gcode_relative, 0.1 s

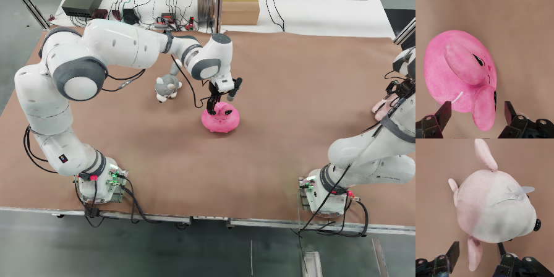R 409 -888 137, -4 -2 -100, -91 -41 4, 54. L 304 3 180, -15 6 -99, -92 35 17, 72. Camera -265 7 1064, 41 2 -91, 6 -100 1

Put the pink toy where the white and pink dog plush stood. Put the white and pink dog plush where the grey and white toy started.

T1 G91 G1 X0.5 Y0.1 Z17.8 A0.0 B0.0 C0.0 S54.3
T2 G91 G1 X2.5 Y-1.3 Z17.3 A0.0 B0.2 C0.0 S70.5
